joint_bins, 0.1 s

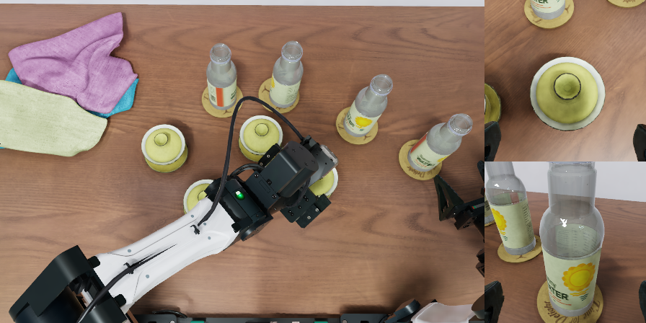R joints -55 91 21 35 -71 -32, 282 -384 119, 93 31 -19, 31 -95 -2, 90. L joints -52 91 59 -16 0 -1, 266 -80 142, 42 -52 -75, -77 -64 0, 91. Camera 23 45 913, 34 -2 -94, 0 -100 2

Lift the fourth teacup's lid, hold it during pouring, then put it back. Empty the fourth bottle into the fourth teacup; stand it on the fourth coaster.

128 128 128 128 128 128 254 128 123 127 124 128 128 255
